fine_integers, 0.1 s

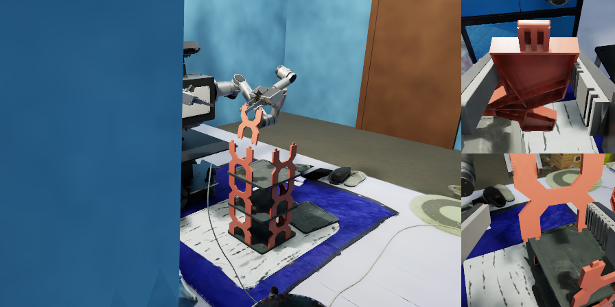R 343 -97 634, 35 87 -34, 93 -38 0, 56. L 390 74 588, -13 -90 -40, -99 15 -1, 36. Camera 1500 -998 938, -70 62 -34, 66 75 0
34327,-9690,63429,-17794,-12013,-12563,5576,39014,7436,58784,13667,-16058,9044,3559

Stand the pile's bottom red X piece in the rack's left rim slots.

34297,-9599,63214,-17803,-12069,-12523,5646,44045,14034,51333,15341,-16034,9047,55
